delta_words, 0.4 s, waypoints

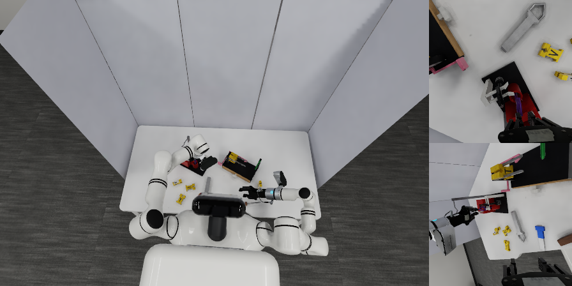R 155 1251 392, -79 57 21, 48 80 -37, 46. L -116 1308 621, -17 95 25, -82 1 -57, 17. Camera 1458, 0 88 48, 100 0 0

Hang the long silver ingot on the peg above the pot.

R away 1 tipaway 0 close 1 L right 10 up 20 near 30 tipaway 4 ccw 26 tipright 10 open 19
